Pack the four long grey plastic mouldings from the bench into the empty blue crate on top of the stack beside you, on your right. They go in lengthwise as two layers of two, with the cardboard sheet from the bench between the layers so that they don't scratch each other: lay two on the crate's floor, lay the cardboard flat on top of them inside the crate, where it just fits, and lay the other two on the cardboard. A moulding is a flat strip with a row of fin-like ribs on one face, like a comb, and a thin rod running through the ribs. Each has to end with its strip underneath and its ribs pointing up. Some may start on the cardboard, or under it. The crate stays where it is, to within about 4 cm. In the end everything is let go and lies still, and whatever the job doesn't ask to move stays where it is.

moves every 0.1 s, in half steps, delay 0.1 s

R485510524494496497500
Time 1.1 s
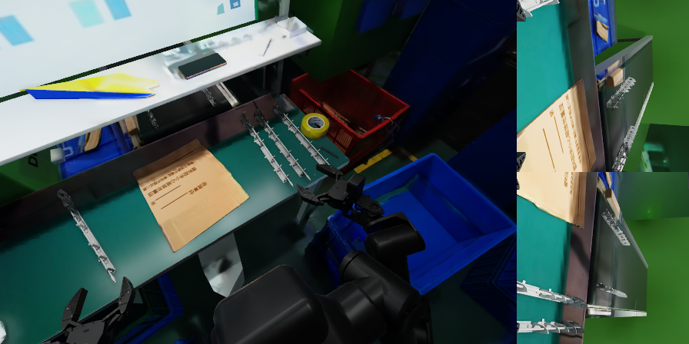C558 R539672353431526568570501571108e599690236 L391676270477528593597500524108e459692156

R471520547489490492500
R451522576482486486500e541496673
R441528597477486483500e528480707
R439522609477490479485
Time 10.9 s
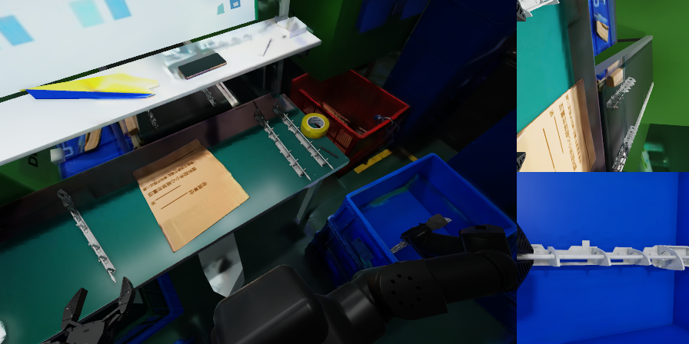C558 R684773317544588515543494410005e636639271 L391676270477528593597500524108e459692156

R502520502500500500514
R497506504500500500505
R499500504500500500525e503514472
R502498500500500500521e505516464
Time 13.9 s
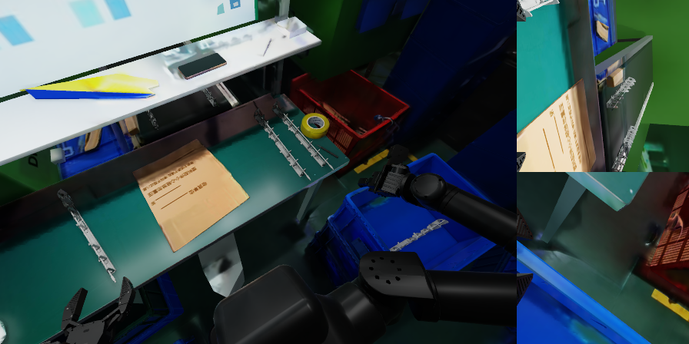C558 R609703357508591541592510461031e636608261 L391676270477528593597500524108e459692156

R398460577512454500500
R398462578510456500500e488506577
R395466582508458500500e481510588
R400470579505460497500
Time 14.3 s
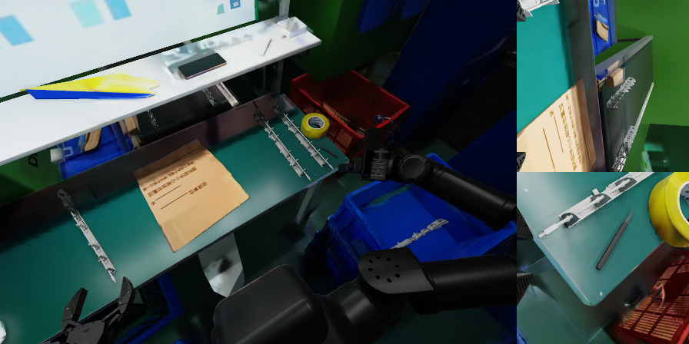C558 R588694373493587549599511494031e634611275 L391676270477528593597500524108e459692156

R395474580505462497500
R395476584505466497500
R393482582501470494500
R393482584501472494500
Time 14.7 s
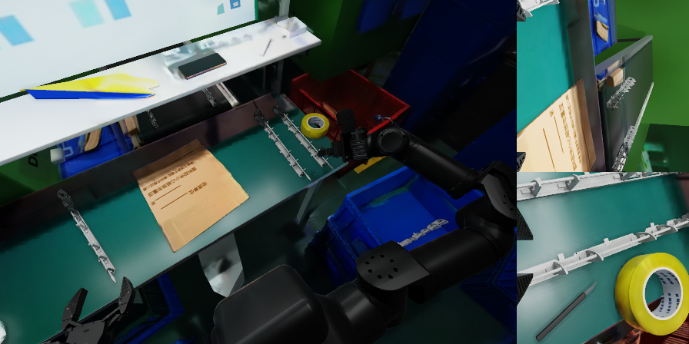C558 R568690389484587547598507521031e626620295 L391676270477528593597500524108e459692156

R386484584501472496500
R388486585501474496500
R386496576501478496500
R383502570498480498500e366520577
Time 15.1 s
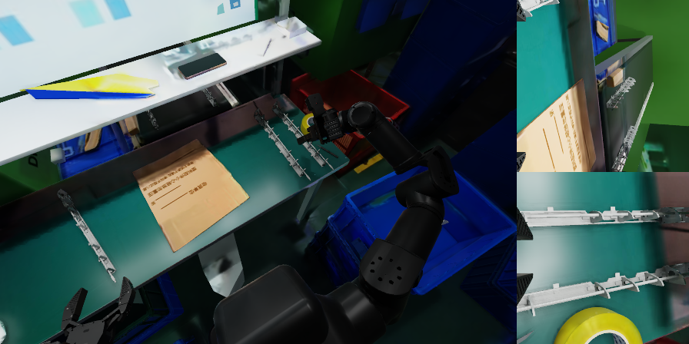C558 R547689406480588544592501540031e606633317 L391676270477528593597500524108e459692156

R404514543498486500500e399510548
R425518522500492502500
R471514511
R490506500
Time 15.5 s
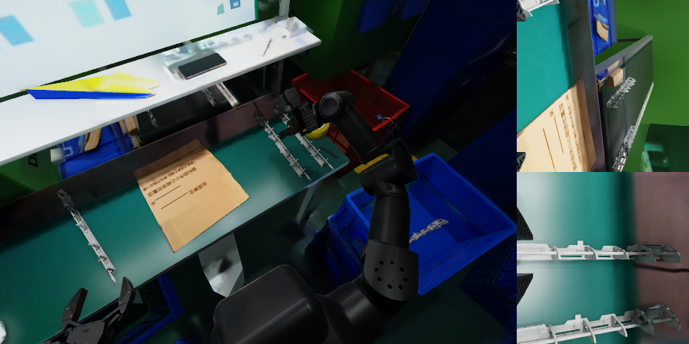C558 R531691414477588541588500548031e589636327 L391676270477528593597500524108e459692156

hold
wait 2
R499522506
R496546511498502500500
R494564509
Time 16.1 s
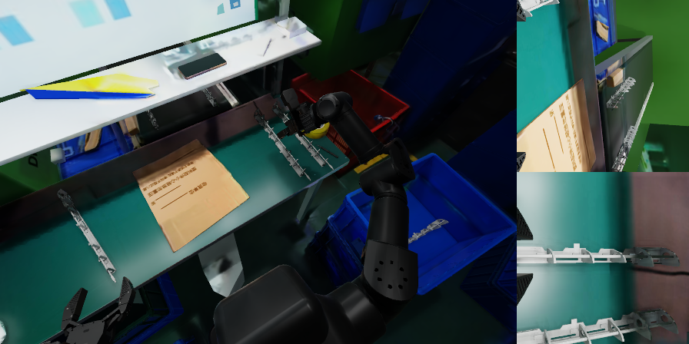C558 R530694416477588542588500548031e587636327 L391676270477528593597500524108e459692156

R492568509
R495560507
R497554506
R498542502
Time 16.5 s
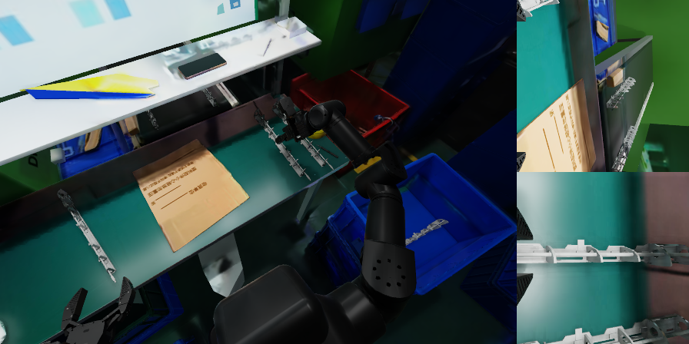C558 R528705418477588541588501547031e585640327 L391676270477528593597500524108e459692156

R498534498
R498520498500500498469
R498508498500500498469
R498504498500500500478
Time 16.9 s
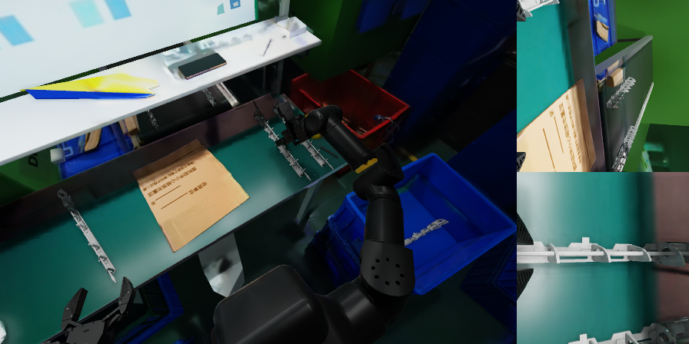C558 R528710418478588541588500547014e585642327 L391676270477528593597500524108e459692156

R498502498500500500495
R498502498500500500495
R498502498498500500495
hold
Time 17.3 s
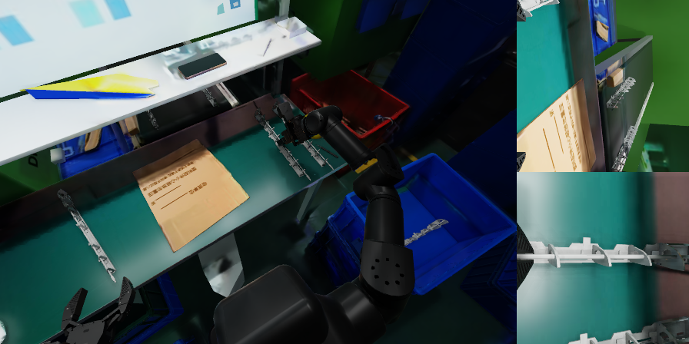C558 R528710418479588542588499547005e585642327 L391676270477528593597500524108e459692156

hold
R498504498
R498504498
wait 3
R500476498
R500448498
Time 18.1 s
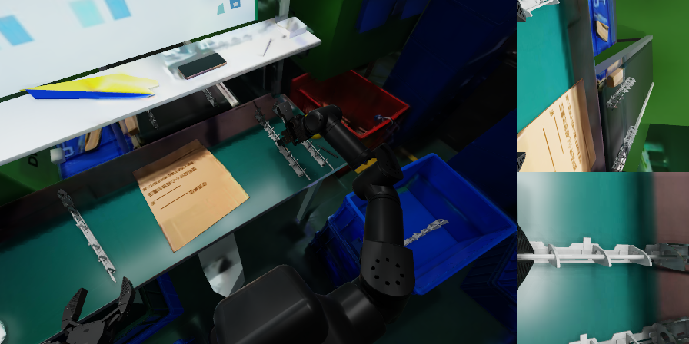C558 R528710418479589541588500547005e584641327 L391676270477528593597500524108e459692156

R506406501502502502495
R514378501502506502495
R547378490496514501495
R571390479492520500495
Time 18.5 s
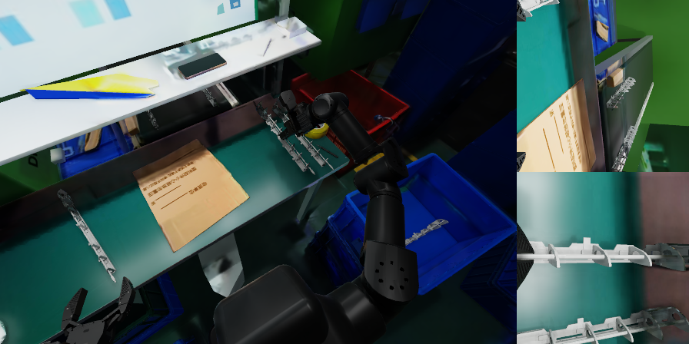C558 R531693415481590539589500545005e584635328 L391676270477528593597500524108e459692156

R590402474490522498495
R593410471490524498495
R598416467490526500495
R605426463490526498495e557452476
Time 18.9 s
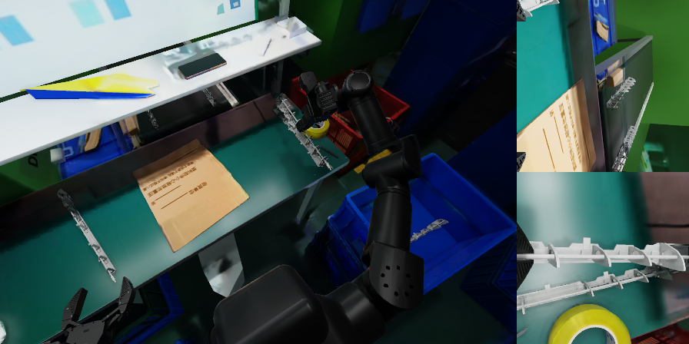C558 R548674408487593534595502530005e589627327 L391676270477528593597500524108e459692156

R615438461494524499495e583460459
R620448457500522498495
R623460454506522501495
R617470449511520504495
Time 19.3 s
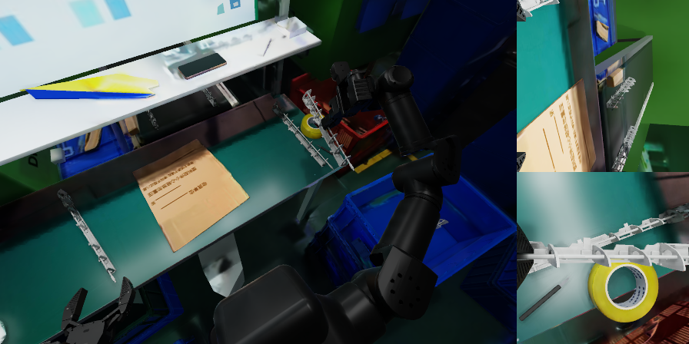C558 R570662399492594532599503514005e605621318 L391676270477528593597500524108e459692156

R622480446517518507495
R620486445519514508495
R624494444523514506495
R621498443527514509495
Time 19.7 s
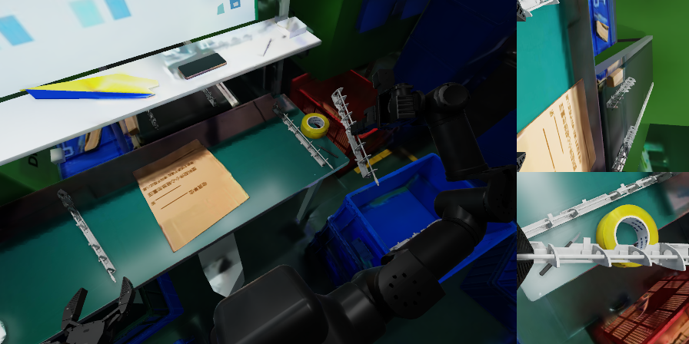C558 R594659389492589544600507504005e625624297 L391676270477528593597500524108e459692156

R623504442529514509495
R619508441530514512495
R615512442532512512495e524566350
R615514442534512513495e503580356
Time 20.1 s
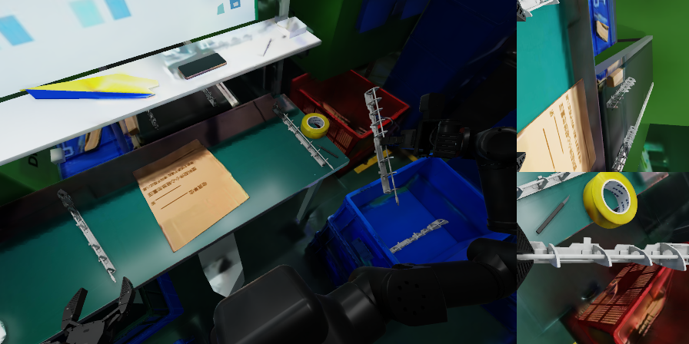C558 R618661378490577562599515498005e637632268 L391676270477528593597500524108e459692156

R617518441535514511495
R613522442534514513495
R608524445532516514495e456586398
R610526445532520514495e453564404
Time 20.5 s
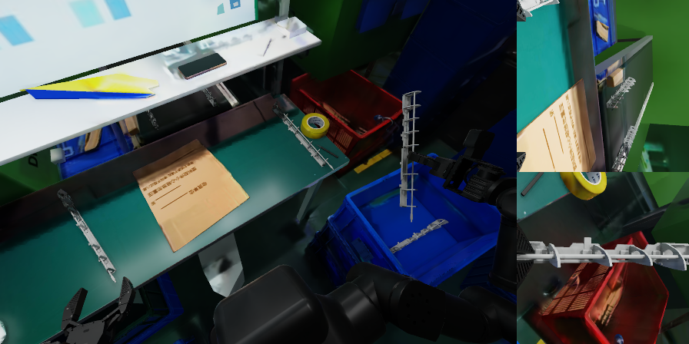C558 R642665367490559580597523494005e633651244 L391676270477528593597500524108e459692156

R612538444524526511495
R610546445518532514495
R586546463502540513495
R568548476488546510495
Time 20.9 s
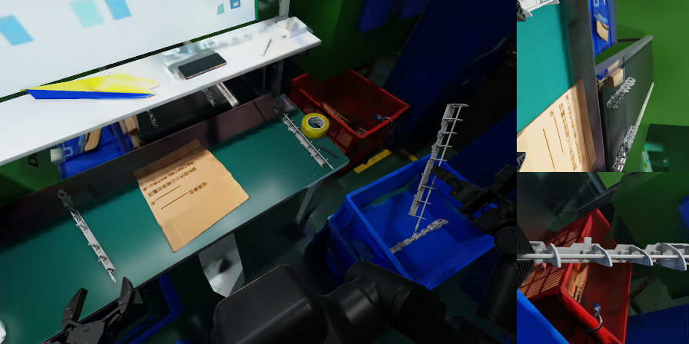C558 R665673356504547588592533478005e625662231 L391676270477528593597500524108e459692156

R525536499478540508495
R502534509472540509495
R482526521468536508495
R476528522464534507495
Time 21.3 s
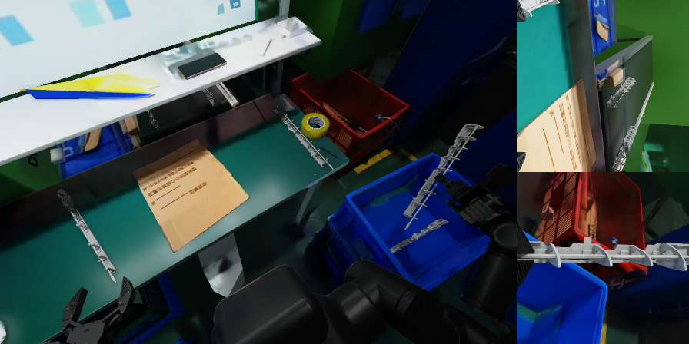C558 R671682354528563572577530444005e625666239 L391676270477528593597500524108e459692156

R473530523462532507495
R474534520462532507495
R478542508462534507495e531446561
R481546503462534505495e529436560
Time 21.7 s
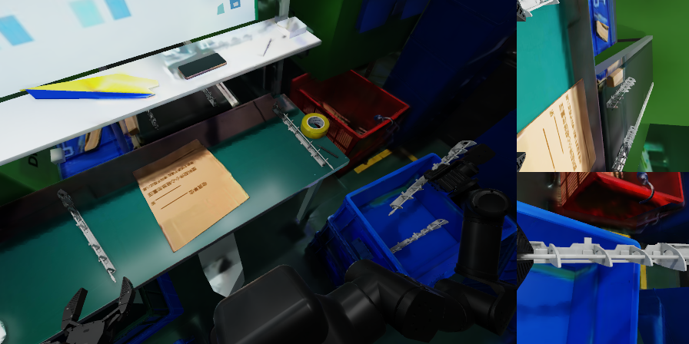C558 R667689357539581544558516420005e630661253 L391676270477528593597500524108e459692156

R498550479467524502495
R506548469479514502495
R509530475489508502495e508478491
R504510491e508478491
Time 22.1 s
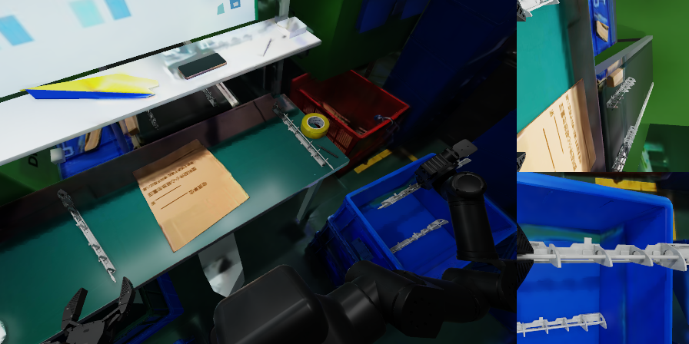C558 R666698354541588522545501411005e633654260 L391676270477528593597500524108e459692156

R505498497
hold
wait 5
R500520500502502498495 L495490528498510489500
R500540500 L487480557495520481500
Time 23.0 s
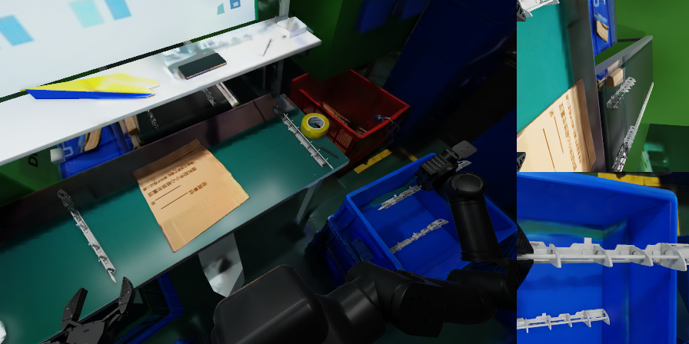C558 R667699353542588521544500410005e634651259 L392677272479529593597497522108e455692159

R498570498e506484489 L472462586491522474500
R498586500e507476493 L470460608484522466500
R502600490 L478460618478508467490e319450661
R501606492 L486470619471492468490e353420631
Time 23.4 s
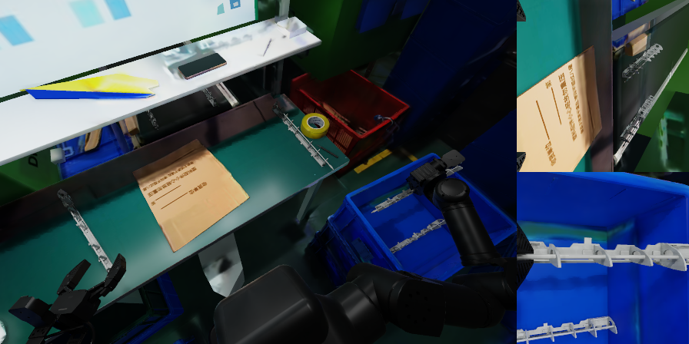C558 R666712354542588522543502410005e635650257 L388672289500540592597478510107e423692179

R499606494 L492494606461476470480e367392558
R497606495e497506518 L497502603451464470485e366364532
R496606497e498504524 L495520593442450471480e378358532
R500606492 L490548577430436471487e397368552
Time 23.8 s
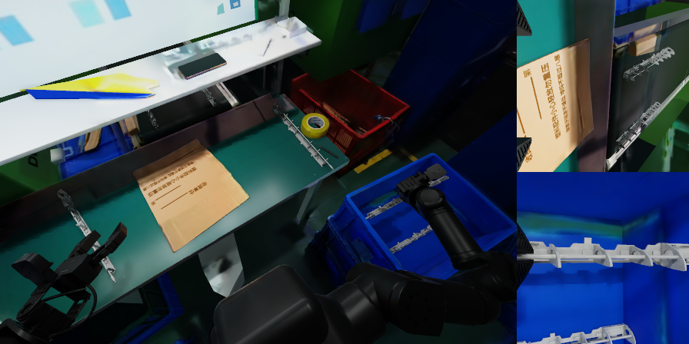C558 R667734354542588522543502410005e634653259 L389666306498548588593469518087e406681191

R499606494 L482578576424430473477e422388591
R496606497 L478596575423428477483e451416633
R496604499 L467600589437442488471e481442647
R496604497 L467582610462464499479e506460644
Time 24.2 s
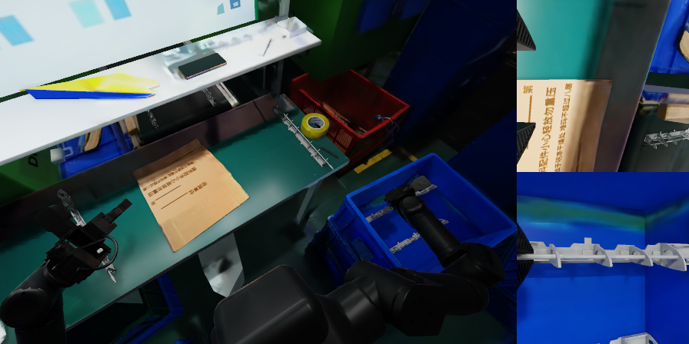C558 R667755353542588521543501410005e631658265 L386674322479574563574470560063e395667205

R496592499 L458554614493492507472
R494582501 L444546603508506510481
R495558503 L436554594514512513480
R496542501 L440558594518518512488
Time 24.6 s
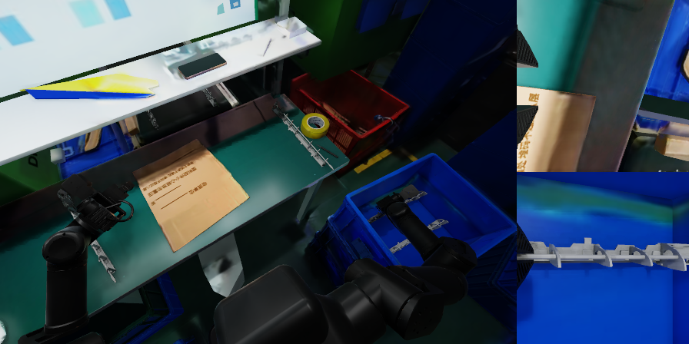C558 R667772353542588521543500410005e626665271 L376686345471575559572477565033e397662226

R498522502500502500514 L443568587514516511493
R496508501500502502505 L446576583512514510500
R498502502500500500525e491516492 L462582572511510506500
R498502498500500500521e490518490 L469588555505506505500
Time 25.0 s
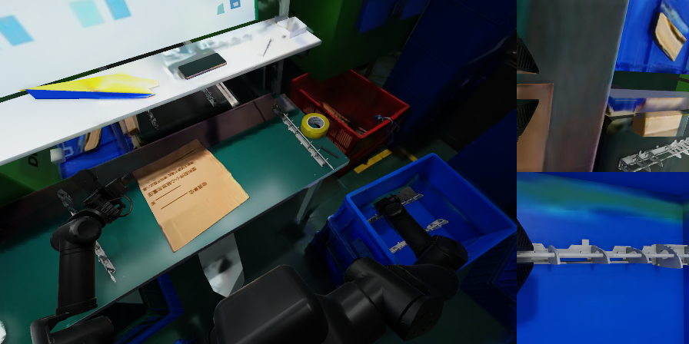C558 R667776353543588521543500410013e624668273 L364699364473564572581475553024e400660234

R494502499500502502516 L484568534
R498500502500500500506 L491546515
L493526505
L500524500
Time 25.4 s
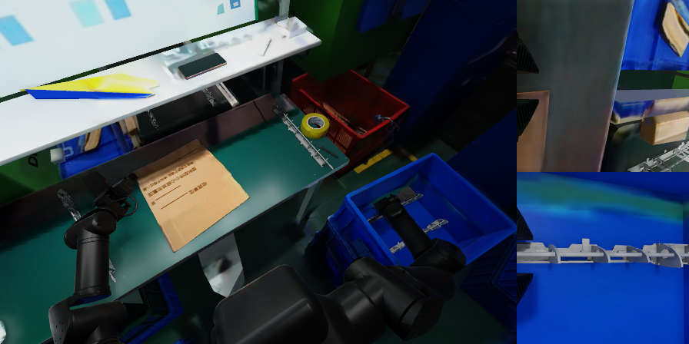C558 R667776353542588520543500410031e623670272 L361710371474563573583476551024e405659242

L500514500
L504510499
L504504499e506510501
L502504498
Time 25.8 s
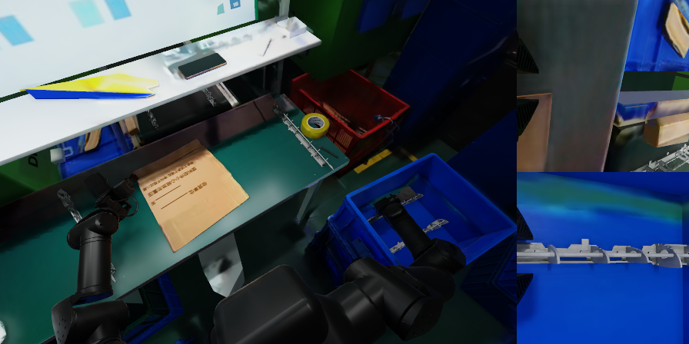C558 R667776353543588521543500410031e623670272 L361712371473563573583476551024e406660243

L502504500
L502504500
L502504498
L502504498
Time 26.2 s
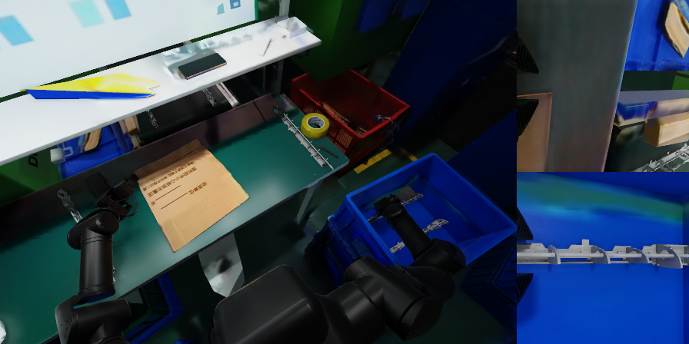C558 R667776353542588521543501410031e623670272 L361712371473563573583476550024e407661243

L502504498
L500504498
L500506498
L500504498
L500504498
L500504498
L500504498
L500504498
L500504498
L500504498
L500504498
L500504498
L500504498
L500504498
hold
L512504502
L521504506
L531504510500504500500
L538504513
L545506519
